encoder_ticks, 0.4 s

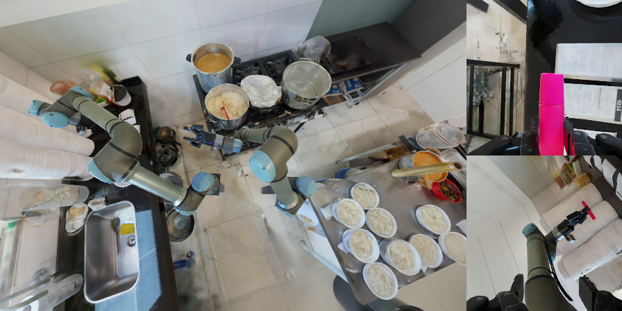R joints 139 -52 105 -246 -58 -48, 248 399 339, 14 97 19, -54 23 -81, 61. L joints 149 -42 41 -74 -105 39, 320 972 189, 9 -34 -94, -37 86 -35, 26. Camera -67 105 996, 29 3 -96, 4 -100 -2
3627,1456,3242,-755,1389,1505,61,3747,1566,2510,1210,854,2497,26

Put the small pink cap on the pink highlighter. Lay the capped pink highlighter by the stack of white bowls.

3627,1456,3242,-755,1389,1505,62,3796,1656,2396,1063,928,2471,0
